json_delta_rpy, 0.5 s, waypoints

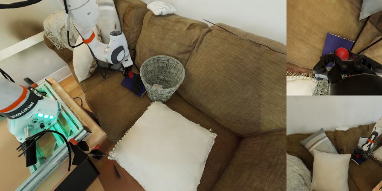R 527 -24 83, -1 3 -100, 93 36 0, 54. Camera 222 -531 719, 31 39 -87, 65 -75 -10

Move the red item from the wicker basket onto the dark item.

{"arm": {"position": {"x": 8.4, "y": -3.8, "z": -38.0}, "rotation": {"roll": -1.5, "pitch": 0.0, "yaw": 1.4}, "grip": 0.80}}
